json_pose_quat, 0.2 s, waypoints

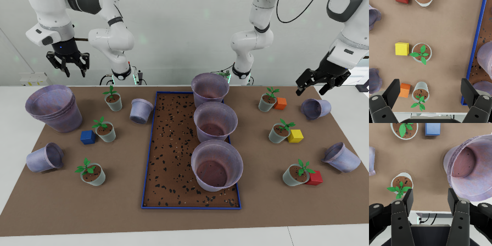R 392 -454 309, 0 -15 -99, 14 -98 15, 55. L 553 437 340, -1 -3 -100, 3 -100 3, 88. Camera 1003 -44 802, -58 4 -81, 4 100 2
{"right": {"position": [0.392, -0.454, 0.309], "rotation": [0.074, 0.995, 0.069, -0.007], "gripper": 0.055}, "left": {"position": [0.553, 0.437, 0.340], "rotation": [0.017, 1.000, 0.017, -0.006], "gripper": 0.088}}

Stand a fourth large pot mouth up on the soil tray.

{"right": {"position": [0.415, -0.502, 0.257], "rotation": [0.081, 0.996, -0.026, -0.010], "gripper": 0.054}}
